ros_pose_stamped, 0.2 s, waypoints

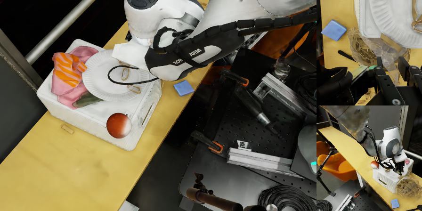R 599 -16 250, 14 -26 -96, 99 13 11, 30. Camera 333 414 945, 19 -36 -91, -88 -47 0
pose: {position: {x: 0.5992, y: -0.0156, z: 0.2503}, orientation: {x: 0.658, y: 0.738, z: -0.049, w: 0.141}}
gripper: {position: 0.0299}

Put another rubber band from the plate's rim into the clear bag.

pose: {position: {x: 0.6152, y: -0.0169, z: 0.2491}, orientation: {x: 0.564, y: 0.805, z: -0.116, w: 0.143}}
gripper: {position: 0.0304}
